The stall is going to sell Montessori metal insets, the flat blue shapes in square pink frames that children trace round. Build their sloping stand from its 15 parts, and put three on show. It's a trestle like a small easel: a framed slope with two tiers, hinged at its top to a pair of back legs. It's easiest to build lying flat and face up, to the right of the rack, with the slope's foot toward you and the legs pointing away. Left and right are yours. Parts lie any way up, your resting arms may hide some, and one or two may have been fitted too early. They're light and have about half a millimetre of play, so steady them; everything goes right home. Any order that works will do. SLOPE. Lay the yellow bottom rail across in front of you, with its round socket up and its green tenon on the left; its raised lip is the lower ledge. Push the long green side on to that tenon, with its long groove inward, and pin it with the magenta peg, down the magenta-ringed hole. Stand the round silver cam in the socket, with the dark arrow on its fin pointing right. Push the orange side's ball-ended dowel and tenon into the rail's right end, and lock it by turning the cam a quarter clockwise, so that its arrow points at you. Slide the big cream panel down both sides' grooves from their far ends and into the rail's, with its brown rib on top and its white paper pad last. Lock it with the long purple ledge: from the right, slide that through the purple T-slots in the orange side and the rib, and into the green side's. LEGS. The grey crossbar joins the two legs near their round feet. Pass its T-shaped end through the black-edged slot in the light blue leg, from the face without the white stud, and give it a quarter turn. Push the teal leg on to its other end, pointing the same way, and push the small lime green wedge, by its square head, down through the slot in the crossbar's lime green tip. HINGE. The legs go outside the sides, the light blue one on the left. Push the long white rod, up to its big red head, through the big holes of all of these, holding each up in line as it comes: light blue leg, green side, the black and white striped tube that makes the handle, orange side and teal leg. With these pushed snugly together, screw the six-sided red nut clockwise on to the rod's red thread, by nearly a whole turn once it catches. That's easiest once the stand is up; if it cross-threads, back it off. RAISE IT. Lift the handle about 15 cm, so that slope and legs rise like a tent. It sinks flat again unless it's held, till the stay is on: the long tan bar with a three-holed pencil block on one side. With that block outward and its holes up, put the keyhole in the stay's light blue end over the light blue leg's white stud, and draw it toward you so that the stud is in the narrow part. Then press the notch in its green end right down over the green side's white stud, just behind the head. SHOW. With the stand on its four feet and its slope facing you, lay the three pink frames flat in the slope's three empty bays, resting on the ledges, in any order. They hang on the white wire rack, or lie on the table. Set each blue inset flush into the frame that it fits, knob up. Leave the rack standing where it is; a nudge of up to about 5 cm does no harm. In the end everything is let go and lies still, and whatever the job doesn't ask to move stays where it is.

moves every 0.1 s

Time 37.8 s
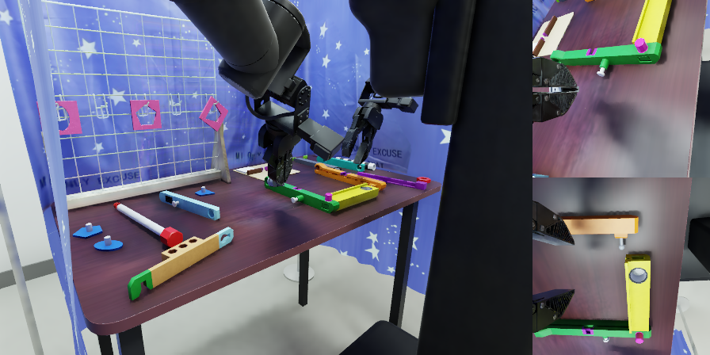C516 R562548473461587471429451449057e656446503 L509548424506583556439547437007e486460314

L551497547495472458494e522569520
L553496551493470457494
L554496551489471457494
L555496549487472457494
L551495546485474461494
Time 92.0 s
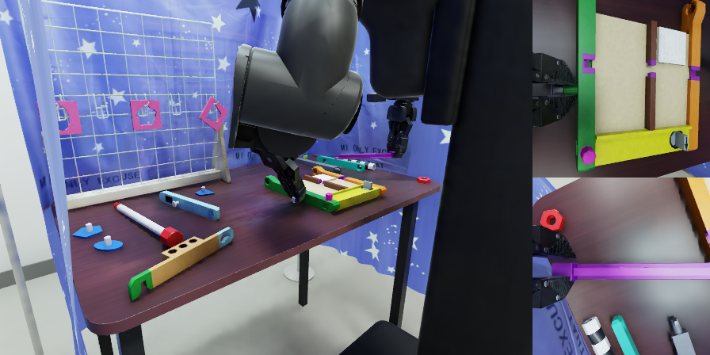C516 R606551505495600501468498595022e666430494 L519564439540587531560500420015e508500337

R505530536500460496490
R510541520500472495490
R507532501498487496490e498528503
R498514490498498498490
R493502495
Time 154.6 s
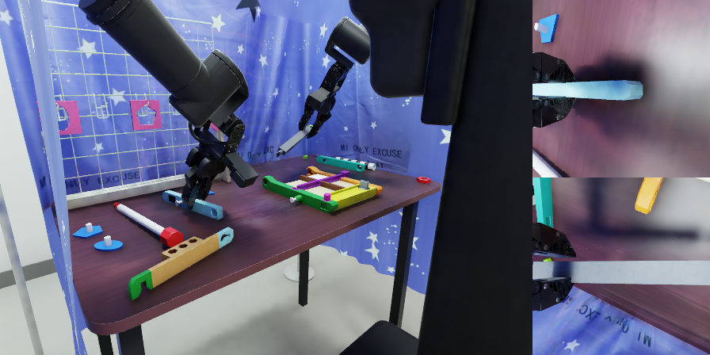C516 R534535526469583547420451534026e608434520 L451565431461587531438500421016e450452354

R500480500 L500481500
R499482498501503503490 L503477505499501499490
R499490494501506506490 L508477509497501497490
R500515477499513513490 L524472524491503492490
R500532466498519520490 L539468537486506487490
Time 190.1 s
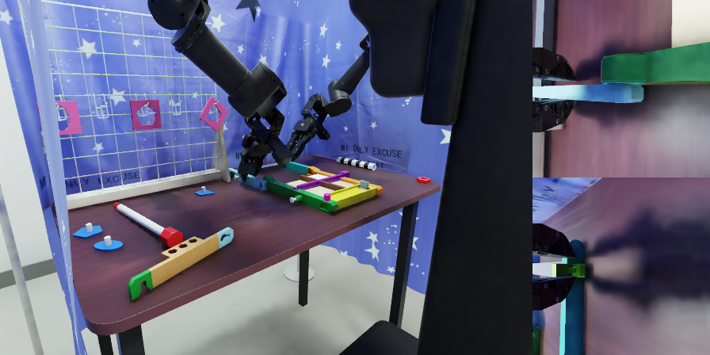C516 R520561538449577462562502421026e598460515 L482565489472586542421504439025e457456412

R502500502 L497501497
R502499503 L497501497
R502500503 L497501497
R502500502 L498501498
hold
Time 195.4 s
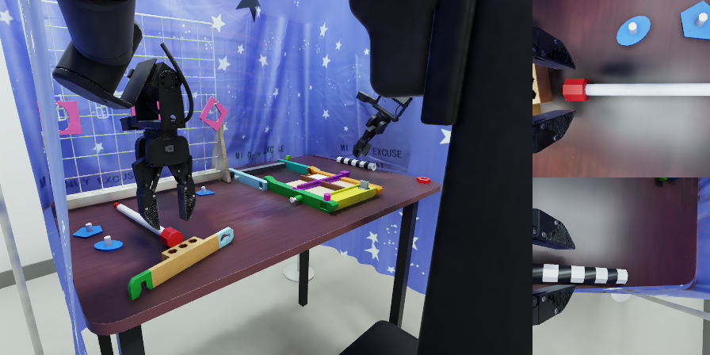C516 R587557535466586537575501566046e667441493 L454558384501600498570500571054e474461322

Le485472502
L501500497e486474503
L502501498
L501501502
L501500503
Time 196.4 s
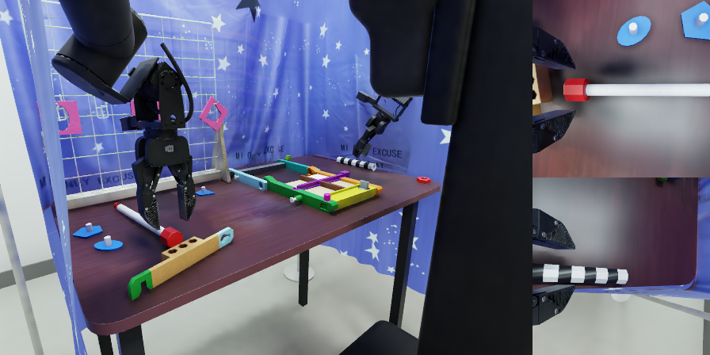C516 R587557535466586537575501566046e667442494 L454558383501600498570501571054e470453322

hold
hold
R501504502500504500500 L500505500
R502508505500508499500 L501510499
R498517507500505499500 L502518498
R494522508 L501524498
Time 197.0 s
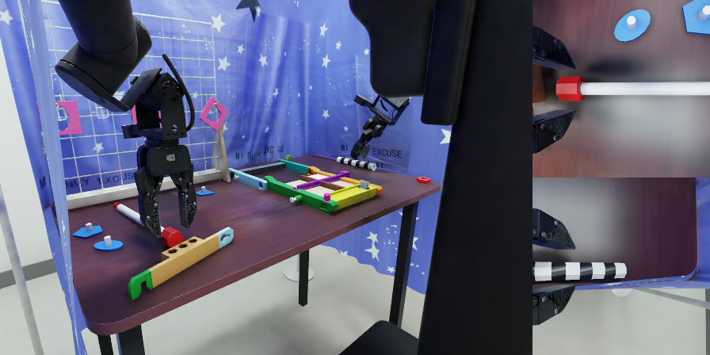C516 R586561538469586540580500561046e663443497 L454563384501600499570500571054e469453324

R495521507 L501517498
R496518505 L501508497
R498510503 L500503499
R501504500
R502501500
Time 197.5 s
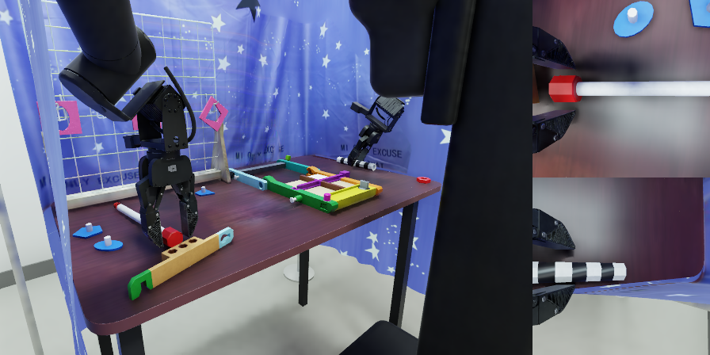C516 R585566540470587540579500561046e658446501 L454566383501600498571501571054e467452326

R501501499
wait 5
R500500500500500500460 L500500500500499499460
R500500500500500500460 L500500500500499499460
R500500500500500500463 L500500500499500500460
R500500500500500500477 L500500500500500500470
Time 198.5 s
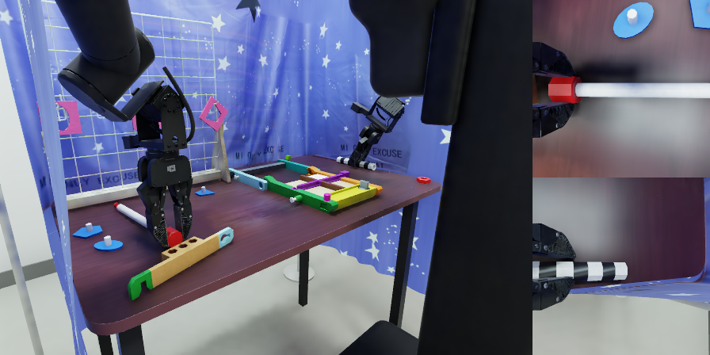C516 R585567540470587540579500561025e658446501 L454566383501600497570501571032e466452326

R500500500500500500476 L500500500500500500470
R500500500500500500476 L501500500500500500470
hold
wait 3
R500489501 L500489500
R500478501 L500478500
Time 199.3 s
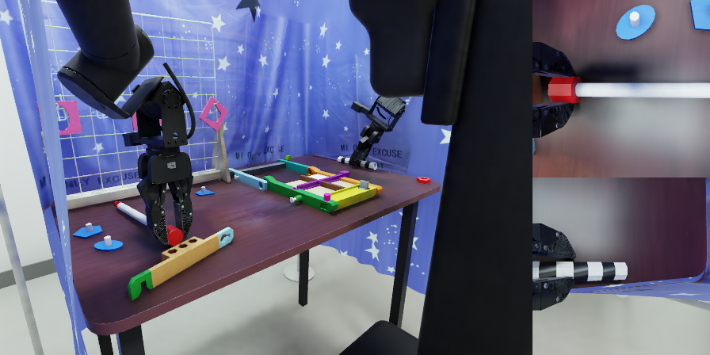C516 R586565539470587539579500561025e659445501 L454563382502600497570501571032e467452326

R493462500500498500490 L497467505501503500490
R488454496500495499490 L495460508501507500490
R471463486499484497490 L489471518502519500490
R458476475498475495490 L485486526502529500490
R442487463497465495490 L481493533501539501490
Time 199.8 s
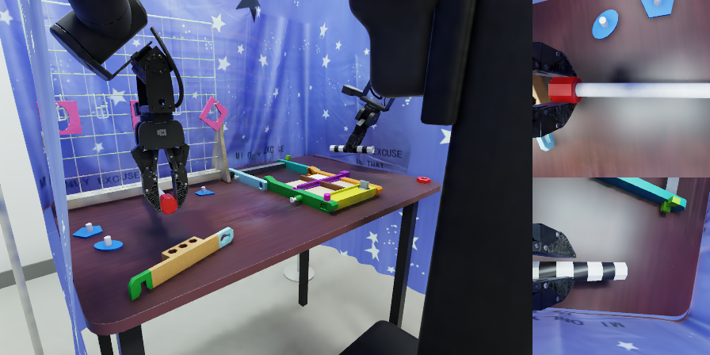C516 R575551529468591526559497581025e659441500 L450551391502600499590499544032e462446331

R433493455496459495490 L480497536501546501490
R428495449496455497490 L480497540501550501490
R425495447497452500490 L481499538501549501490
R455497470498472500490 L491500523499531500490
R458497470499474503490 L492501521499531499490
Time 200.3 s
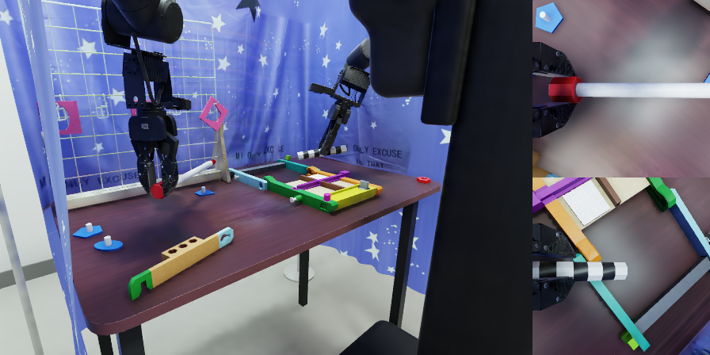C516 R544550507463593495494502600025e634442515 L441550409500600500595500470032e449431353

R445499458498462506490 L484501531500542500490
R439498451497460508490 L484505529500540501490
R448499459498467508490e450499507 L486511523500533501490
R466505472499477507490e464502503 L491526512499520500490
R478510483500485505490 L494538505499510500490
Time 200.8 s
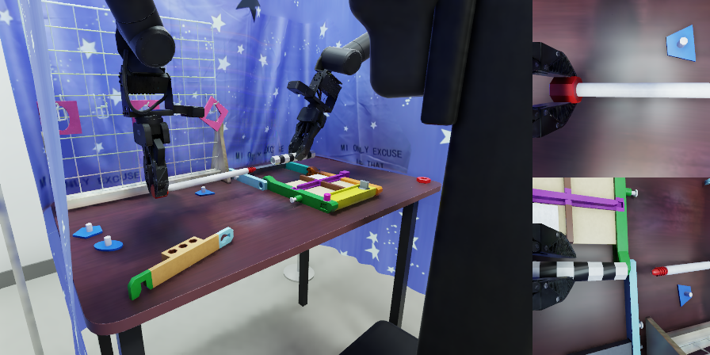C516 R520550488460587470441500580025e613443520 L434557422500600502564501423032e446427368

R492518493500494501490 L498534500499505500490
R498521496 L500524498
R501514499 L499511500
R501505499 L500503500
L499500502
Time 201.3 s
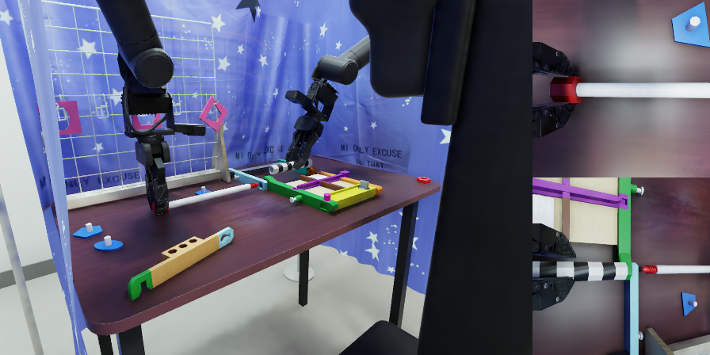C516 R519556486461587469438500578025e609446519 L434566421500600501562501421032e445432374

hold
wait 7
R500503500 L503500502
R500506499499500501490 L507501504
R501509499 L510501506
R502511500 L511501507
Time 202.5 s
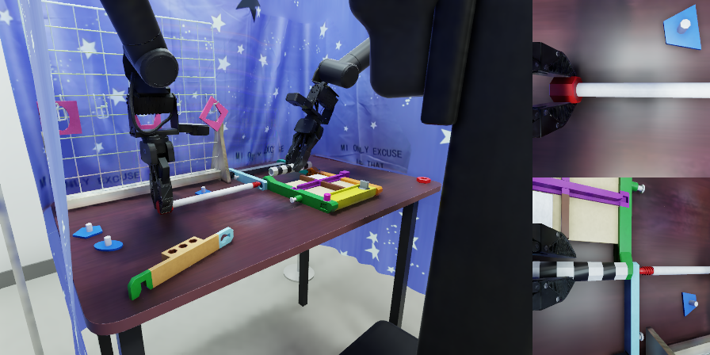C516 R519558486460586468438500579025e609448519 L436566424500600501562501422032e445432375

R501513499 L510500507
R500515499 L510499506
R501513499 L508497503
R501509499 L504495500
R500504499 L503496500
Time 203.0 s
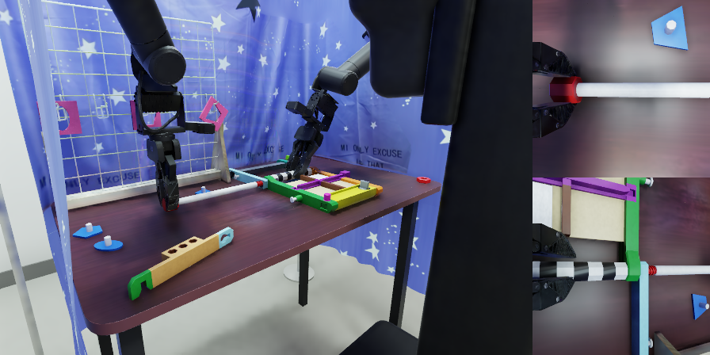C516 R519564486460586468438500579025e608451518 L439565425499600501562501421032e445431377

R500501499 L502498500
R499500499 L502500500
L502500500
L502500500
L502500500
L502500500
L502500500
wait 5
R500499499 L504500503
R501498499 L507500505
L509500509
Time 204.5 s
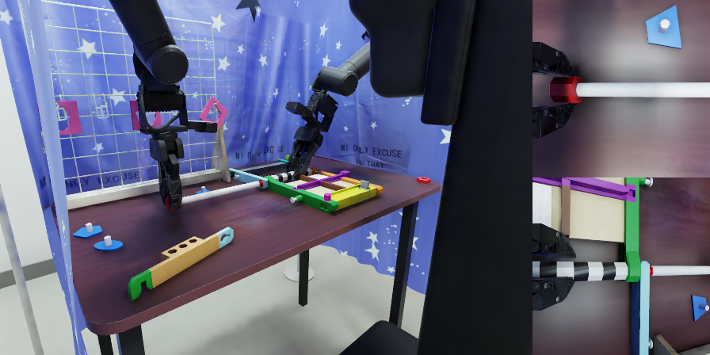C516 R519564485460586468438501578025e608451518 L441564426500600501562500421032e445431378

L507500509
R501500503 L505500507
R501500503 L505500507
R501500503 L507501509
R500500502 L509501510
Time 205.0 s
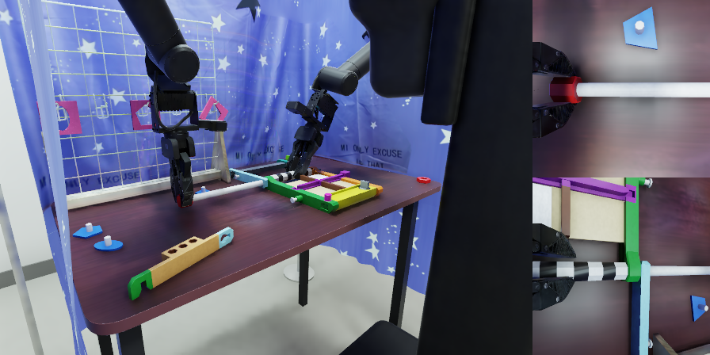C516 R519564486460586468438501578025e608451518 L447565431501600501562500421032e446432382

L511500511
L513500514
L511500512
L510501510
L507501508
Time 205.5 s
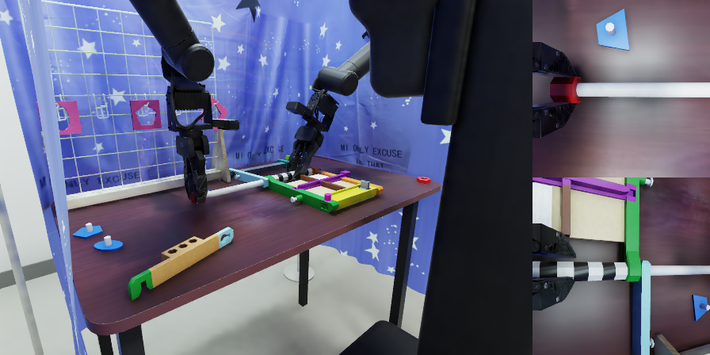C516 R519564486460586468438501579025e608451518 L454564437501600501562500421032e446433388

L503500505
L499500502
L497501500
L496501500
L496501499
L496501499
L496501499
L496500499
L496500499
L497500499
L497500500
L498500500
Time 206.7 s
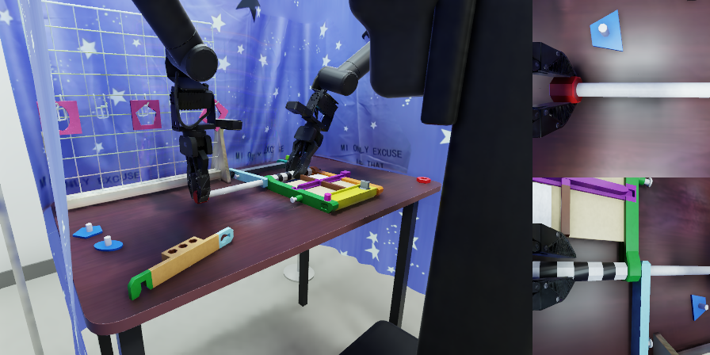C516 R519564486460586468438500578025e608451518 L455565438500600501562501421032e447433389

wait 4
R501501500500501500517
R501501500500501500517
R502501500500500500515
R502501500500500500507
hold
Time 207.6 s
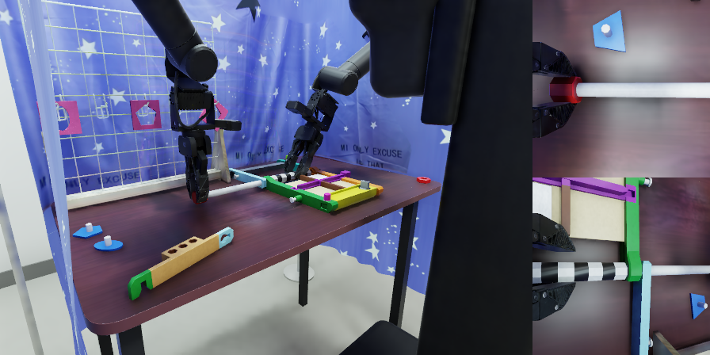C516 R519563486460586468438500579040e608450519 L454565437500600501562501421032e447433389

hold
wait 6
R504490504
R509480508
R511472513501500500500
R513469514502499500500
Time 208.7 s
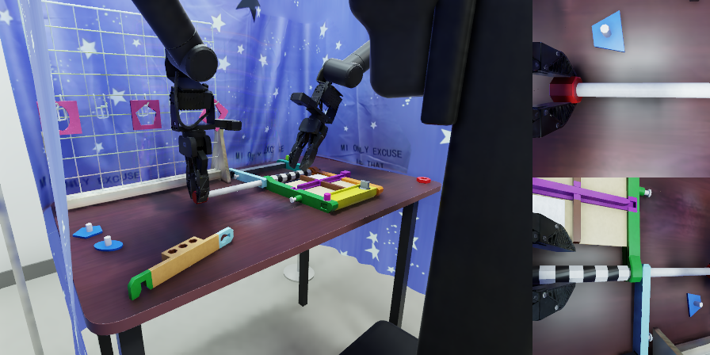C516 R523556488460586468438500578040e613446519 L454565437500600501562501421032e447433389

R510479515508489501500
R507491515514480501500
R508498516518469500500
R510499519522461499500
R513500526523456498500
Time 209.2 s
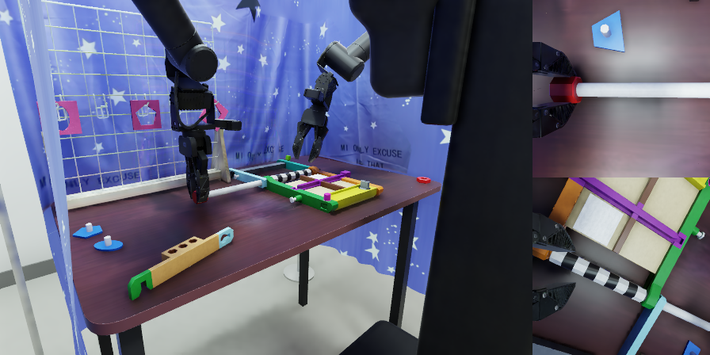C516 R529553497474594478407482533040e611436520 L454565437500600501562501421032e447433389

R514499527523451496500
R514499530520452494500e466473497
R512499528517453492500
R510502527514460492500
R508505522510467493500
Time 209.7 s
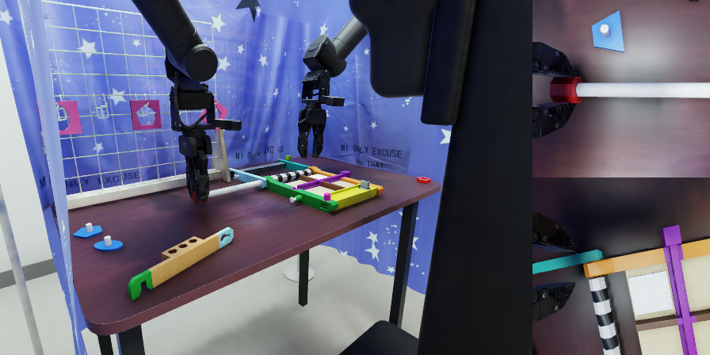C516 R536554509496600495414494450040e596427518 L454565438500600501562501421032e447433389

R504513514506481495500
R501519508503492497500
R501514501501497499500
R501505500
hold
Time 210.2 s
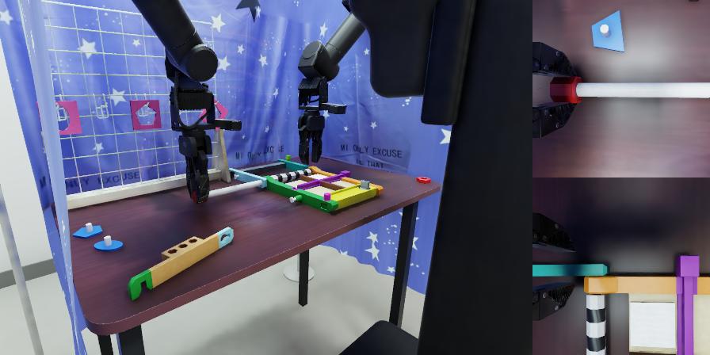C516 R537559512500600499421500439040e589429517 L454565438500600501562501421032e447433389

hold
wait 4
R499506502
R499512503500499500500
R500520501
R502524499
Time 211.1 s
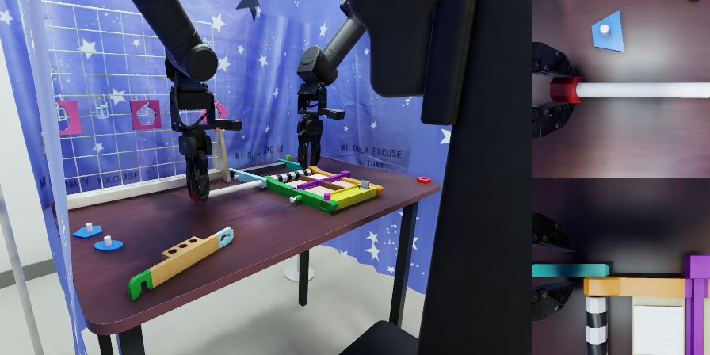C516 R536564513500600499421499438040e588432517 L454565438500600501562501421032e447433389

R502516499
R502506500
hold
hold
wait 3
R500500499500500500460
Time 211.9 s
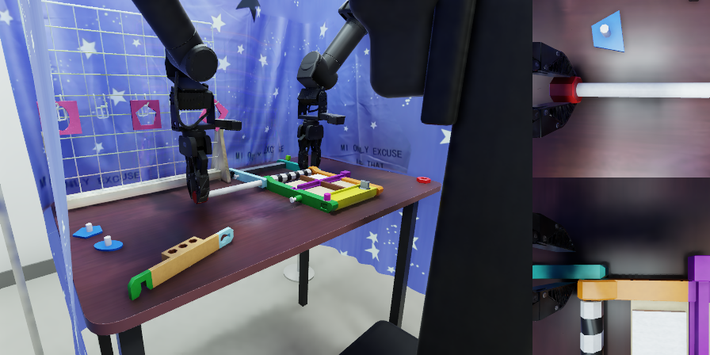C516 R536567513500600499421500438036e587434516 L454565438500600501562501421032e447433389

R500500499500500500460
R500500499500500500469
R500500500500500500486
R500500500500500500485
R500500500500500500485
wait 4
R500498500499500499490 L502500501
R501496499497500498490 L504500503
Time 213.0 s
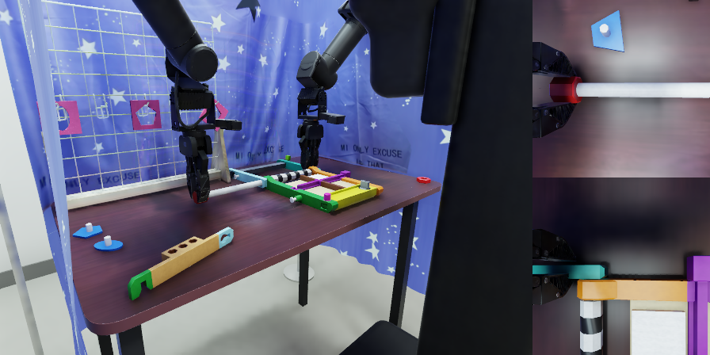C516 R537566512501600498421500438016e586434516 L455564438500600501562501421032e447433390

R500495499497500498490 L508500507
R500496499 L512500510
R500498499 L516500513
L518500515
L520501517
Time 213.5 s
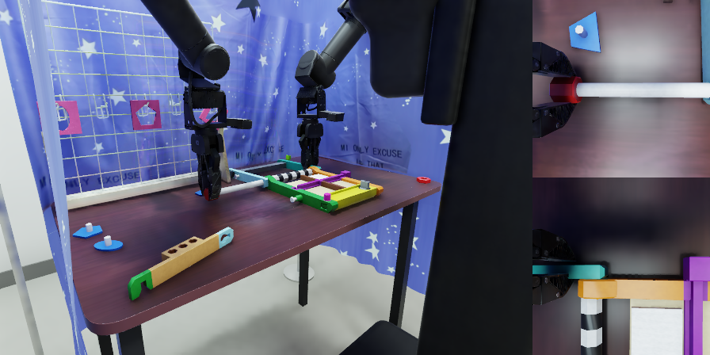C516 R537566512502600497421500438016e586434516 L462564443500600501562501422032e448434396

L521501517
L521501517
L521500517
L520500517
L519501516
